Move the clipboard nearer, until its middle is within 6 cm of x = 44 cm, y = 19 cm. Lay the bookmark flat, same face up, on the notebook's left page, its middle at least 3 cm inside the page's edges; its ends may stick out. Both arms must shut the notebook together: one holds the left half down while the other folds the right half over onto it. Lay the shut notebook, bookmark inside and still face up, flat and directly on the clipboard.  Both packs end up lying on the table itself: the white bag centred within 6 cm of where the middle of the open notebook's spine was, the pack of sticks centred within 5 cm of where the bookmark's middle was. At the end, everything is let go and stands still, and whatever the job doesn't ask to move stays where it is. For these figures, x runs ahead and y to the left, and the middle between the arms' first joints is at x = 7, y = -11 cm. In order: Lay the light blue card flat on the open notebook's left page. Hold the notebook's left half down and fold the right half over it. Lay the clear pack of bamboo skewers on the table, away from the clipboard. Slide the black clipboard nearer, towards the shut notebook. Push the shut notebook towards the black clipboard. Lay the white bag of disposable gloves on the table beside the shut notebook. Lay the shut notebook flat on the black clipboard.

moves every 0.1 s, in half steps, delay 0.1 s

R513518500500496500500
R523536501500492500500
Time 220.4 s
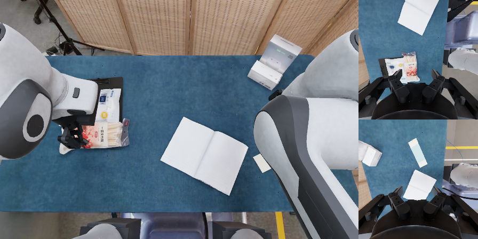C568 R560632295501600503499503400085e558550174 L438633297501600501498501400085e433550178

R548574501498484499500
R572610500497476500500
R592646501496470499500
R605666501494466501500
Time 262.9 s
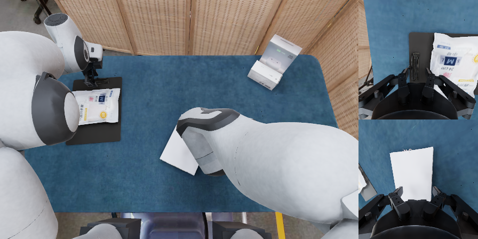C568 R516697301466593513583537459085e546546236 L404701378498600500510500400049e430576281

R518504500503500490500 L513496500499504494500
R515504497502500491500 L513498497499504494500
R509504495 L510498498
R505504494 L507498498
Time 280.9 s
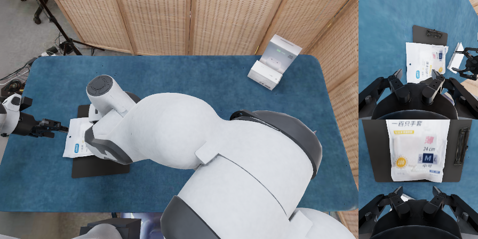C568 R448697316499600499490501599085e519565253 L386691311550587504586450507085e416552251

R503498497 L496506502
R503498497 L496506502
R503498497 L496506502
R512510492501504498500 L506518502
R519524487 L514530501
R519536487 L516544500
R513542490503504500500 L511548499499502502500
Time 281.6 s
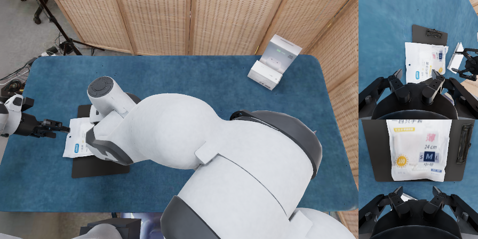C568 R450699315501600498491502600085e519566253 L388694311551586505586449507085e416553252

R506542499504506501500 L504548498
R500536503506504502500 L498536499
R495532506506504502500 L497528503
R491528508506502502500 L496522505
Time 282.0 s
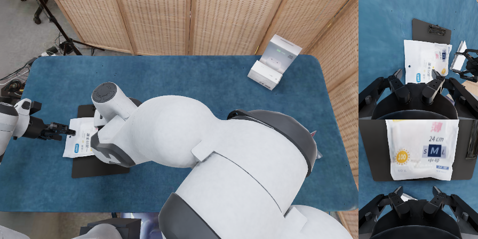C568 R451703313501600497492503600085e518567254 L390700310551586503585448507085e415556256

R488526508506502502500 L498520506
R484524507506502502500 L499520507
R480524509506502502500 L502520507
R478524511506500502500 L503520505
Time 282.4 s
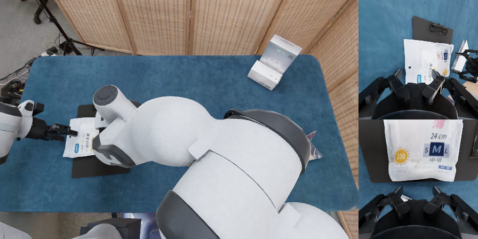C568 R451706313501600498493503600085e517568255 L391702310551586503585448507085e415557257

R481520513506500502500 L501516506
R483516514506502502500 L497510503
R486512517506502502500 L495506503
R486510517506502502500 L495506503
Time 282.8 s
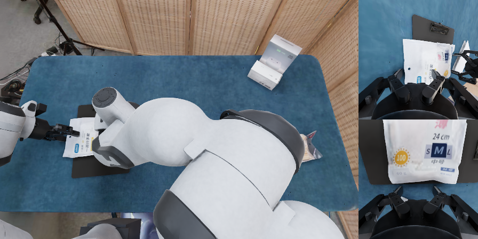C568 R450707312502600498493503600085e516569255 L391703311551586503585448507085e415557258

R487510515506500502500 L495506503
R487510513506500502500 L495506503
R488510511 L495506503
R492508506 L495506503
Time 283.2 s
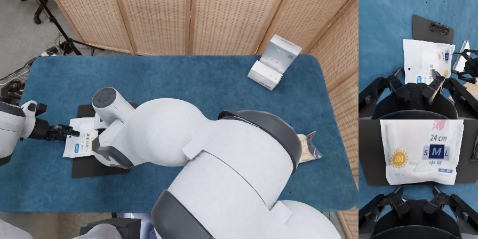C568 R449707314501600499493501600085e516569255 L391703311551586504586449507085e415557258

R496504505 L496504502
L497504500
hold
hold
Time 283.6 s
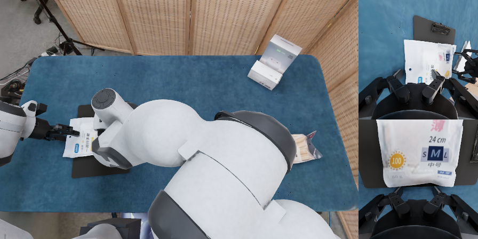C568 R449708314501600500493500600085e515570255 L391704311550586504586450507085e415557258

hold
hold
hold
L500498500499500502460
L500498500499500502460
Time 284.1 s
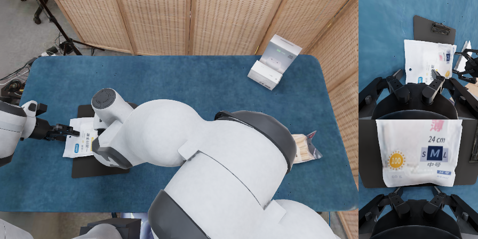C568 R449708314501600500493500600085e515570255 L391704311550587504586450507082e415557259

L500498500500500500460
L507498498498502499463
L508498499498502499473
L510496498497502497482
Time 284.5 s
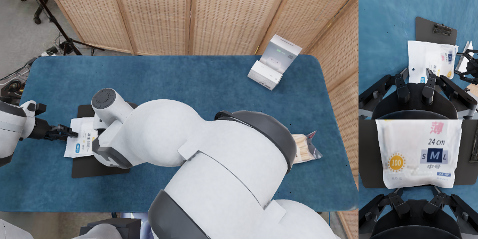C568 R449708315501600500493500600085e515570255 L389704311548587504587451507044e415557259

R498498496 L513498497498502496491
R495498493 L518496497
R494484495 L518482497
R492468494 L521468497
R492448494 L524446496
R491426492 L527424496
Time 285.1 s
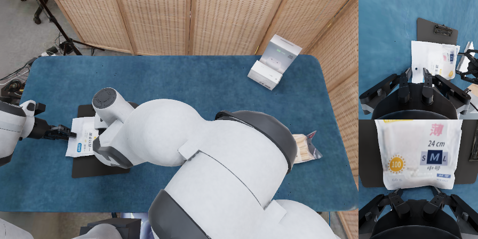C568 R449708315501600501493500600085e515570255 L389704312548588504587452506035e415557258

R503416487499502502500 L541414495497502495500
R515414481499506502500 L556412495497504495500
R535432464499516502500 L579430495497514495500
R548450449497524503500 L596448496497522495500
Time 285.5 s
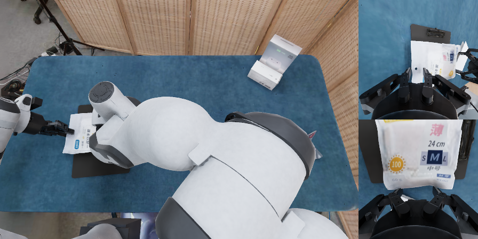C568 R451700316501600501495499600085e518565252 L390695313548588503588452503035e417554254

R564466429497540503500 L618464502495538493500
R576476415499550504500 L631474507494548495500
R579478404501560506500 L649478514494560495500
R580478400504568508500 L659480517495566493500
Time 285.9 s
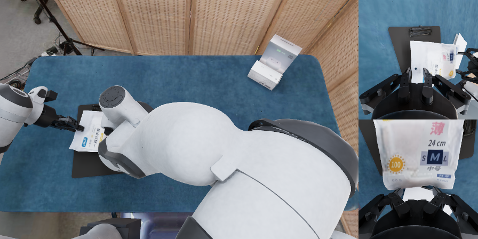C568 R463698307504600499514501599085e524558247 L403693316546588494587453487035e422552252

R573474402505572509500 L667480518494570492500
R566472404506574508500 L669482515494572492500
R557470412508574509500 L671488509491574492500
R549468421508574509500 L671492506489574494500
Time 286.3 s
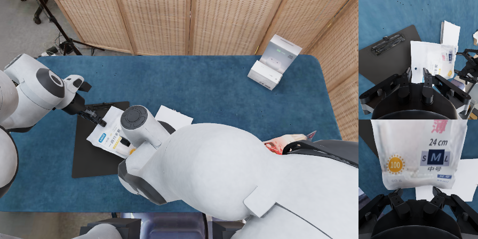C568 R480698290506600497552500586085e532551237 L428691323540589478576454454035e429553255

R543468432510574510500 L672494502489574494500
R538468441510574510500 L672494499490574497500
R534468453510574510500 L671494494490574497500
R530468460510572510500 L670496492488574498500
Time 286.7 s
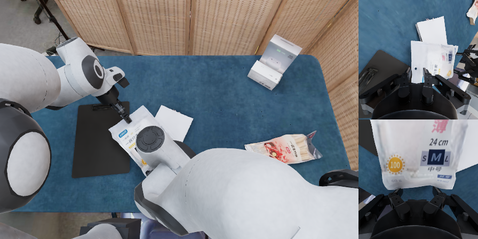C568 R490698277506600496580497560085e538547230 L454690327529589464553454429035e438556259

R527468473510572510500 L669496487488574498500
R525470482510572510500 L667498483489574501500
R524470493510574510500 L666500478489574501500
R523470501511574512500 L664500474487572503500
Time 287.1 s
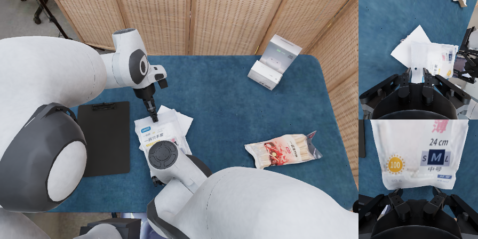C568 R497698269506600496596496527085e543544225 L482690328513589457523455414035e448560264

R522470511511574512500 L660502469487572503500
R525470520510574510500 L657504466488572505500
R533472530510570510500 L653504463488570505500
R541474539510568510500 L650504463488566505500
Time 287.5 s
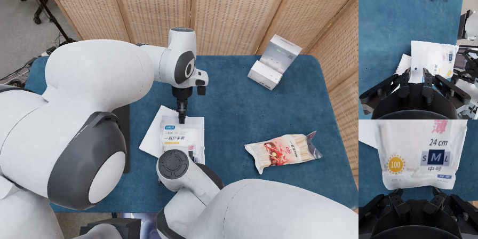C568 R501698265505600496600495495085e547543223 L506690326499589455494455411035e458567268

R548474542508558509500 L630504465489556507500
R552474543508548509500 L610504467488548508500
R552478543508534509500 L578506471488532508500
R552484540509524508500 L554508475488522508500
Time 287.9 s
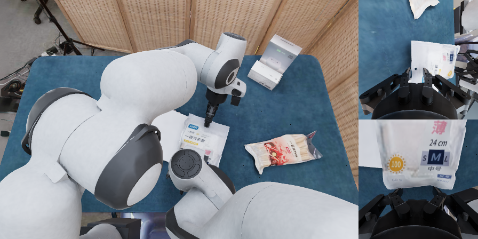C568 R508697266503600496594495465085e551542221 L532690323485589458468455417035e470577270

R546500535508514506500 L527522480488512508500
R540516533508508506500 L507532482488506508500
R529528531506504505500 L490540484490504510500
R521538531505502504500 L480542486491502508500
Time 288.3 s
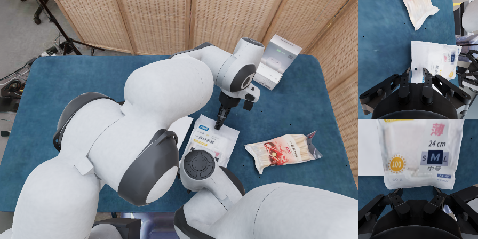C568 R512699266501600498591498459085e551542221 L539695322483589457464454419035e475584272

R517540530 L478534489491502508500
R514538527 L478528495494502508500
R512534526 L478522498495502506500
R509530523 L480518499495502506500
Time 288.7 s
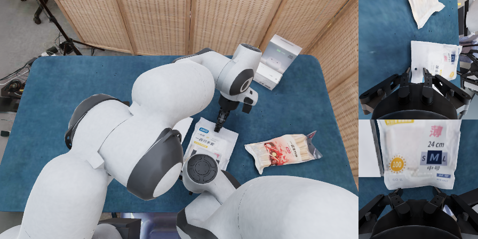C568 R513704266501600499592499460085e546544226 L539701321482588456465452420035e477588274

R508526522 L479512501496502507500
R508524522 L479510503498502506500
R506520521 L481506505498502506540
R509516520 L481502508498502506540
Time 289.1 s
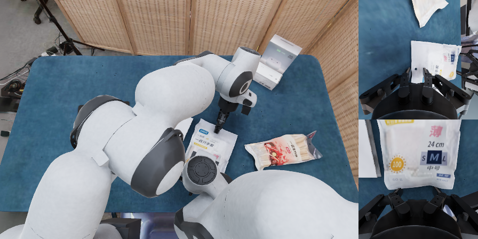C568 R513706266500600499591499459085e543545229 L539704321482587455465451420037e477590274

R509512518 L483498512499502504540
R510510516 L488500521502502504538
R510508510 L490502528503500503529
R507508504 L492502535504500501520
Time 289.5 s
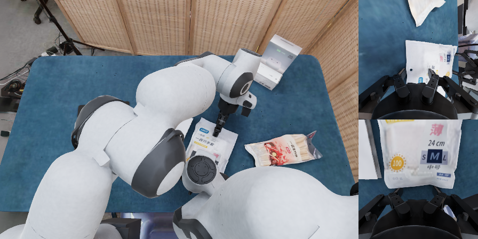C568 R513707267500600500591500459085e542546230 L538703318480585452465448422073e478590274

R509508502 L492502538506500499511
R509508502 L492502538506500499500
R509508502 L491500536
R510508500 L491500536506500499500
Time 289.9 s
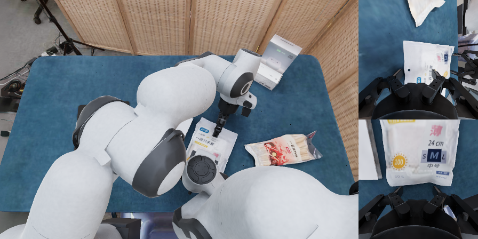C568 R512707267500600500591500459085e541546231 L538703319479585452465448422085e478591274

R510508500 L491500536506500499500
R509508502 L489502532
R506506502 L490502525
R503504503 L493502512
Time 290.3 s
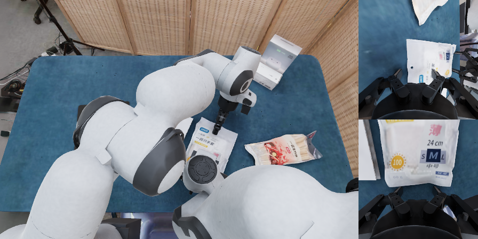C568 R513708267500600500591500459085e541546231 L538703323480587454464450421085e478592275

L497502503
hold
L499502494
L499502494
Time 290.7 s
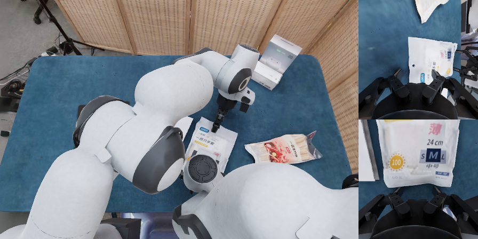C568 R513708268500600500591500459085e541546232 L537703324480587454464450421085e477592276

L499502494
L499502494
L498500496
L499500494
L499500494
L499500494
R501482498 L502484501
R501466498 L505468507
R495440503 L502444510
R487418503503502500500 L503420513
R472414503507502498500 L484420516
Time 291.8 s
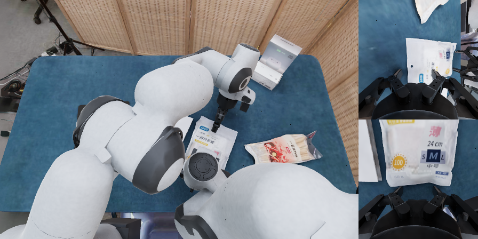C568 R513704269500600500592500461085e544545228 L538701324480587454464450421085e477591275

R463420503508504496500 L466426519
R440438516509504495500 L431452521
R422456529511504493500 L403474521
R391474547510504490500 L362482523
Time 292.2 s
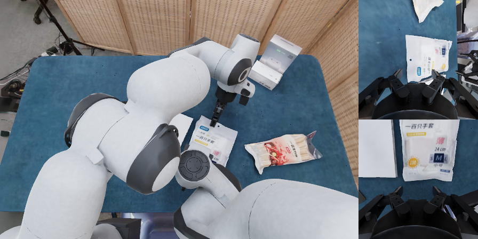C568 R505696271500600505592502461085e550543221 L533696328480587455465451420085e474588275

R371490562509504489500 L334484529
R368514565509506489500 L326478532
R373534566507506488500 L328472529
R400544552505506488500 L363470519
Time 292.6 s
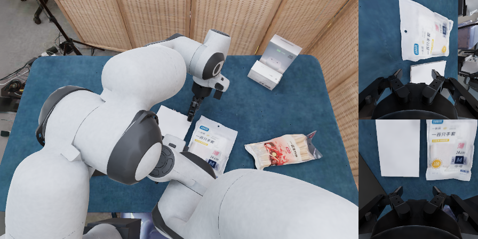C568 R484692281501599512592504461085e543545226 L506697334479585453466448422085e465582277

R422544542502506488500 L397472511
R454532527500504490500 L445474501
R479518516500504490500 L477478497504502498500
R495506509502504491500 L497480495504502498500
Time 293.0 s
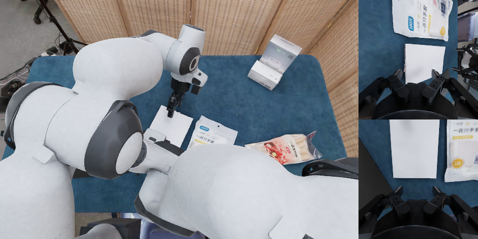C568 R474697285503599512592502461085e534549235 L493696336479585452466448422085e459578277

R502498504502504494500 L501480498504502498500
R504496501502504494500 L502482501507502498500
R506494499502504494500 L502480501507502498500
R504494501502504494500 L500482500
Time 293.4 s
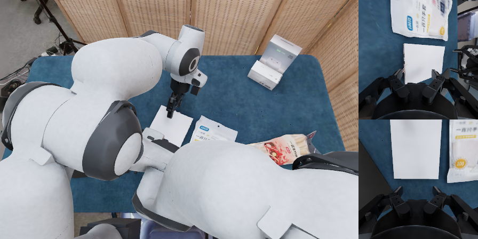C568 R474698286504599512592501460085e533550236 L493695336479586453466449421085e459577276

R503494500 L497486500
R502496501 L497492500
R503496503
R506498502 L500504500
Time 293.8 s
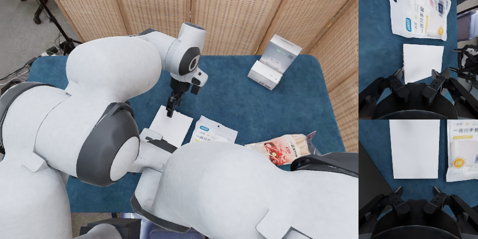C568 R474698286506599512591500459085e532550235 L493692336479587455465450421085e459574274

R504498501 L502506501
L502504501
L503504503
L503504503
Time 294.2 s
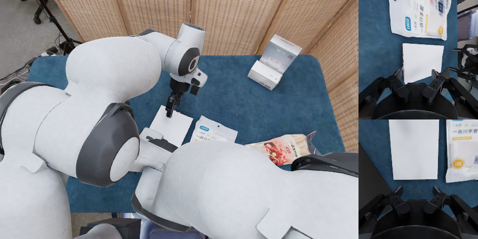C568 R474697286506599512591500459085e532550235 L493693335479587455465450421085e459574274

L503502503
L503502503
L503502503
L503502503
L503502503
L503502503
L503502503
R503514500 L512514502
R503528503500498500500 L520526504498500499500
R500540503 L519538502
R495550503 L516542503497500497500
R490554502500498503500 L510540500
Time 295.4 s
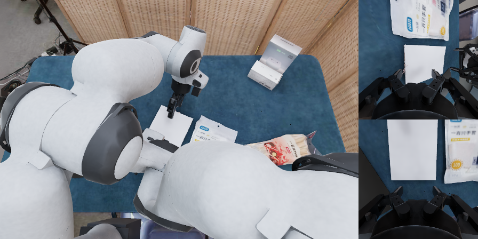C568 R476699286508599513591498460085e532550236 L494696335479587455464450421085e460576275

R486548504 L506526502
R485542509 L504518501
R483538512 L503514500
R483534514501500506500 L503510497
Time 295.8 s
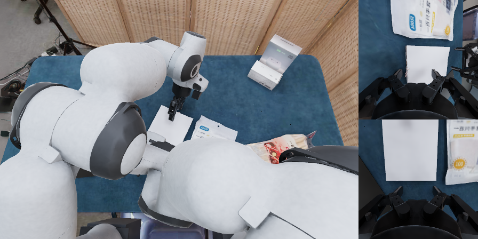C568 R477703285508599513592498460085e530552238 L495701335479586454464450421085e460579277

R483534517501500506500 L499512494
R483534517 L499514492
R482534519 L496514489
R482530516 L496508489
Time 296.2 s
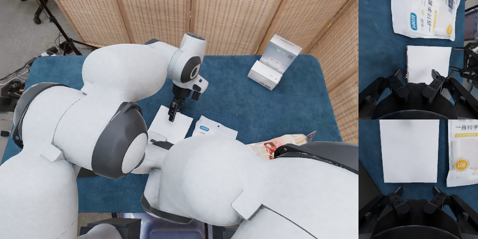C568 R478705286508599513592498460085e528553239 L495703335479586454464450421085e461580277

R480526515 L496506489
R480522512 L496504489
R480520509 L496504489
R480520509 L496504489
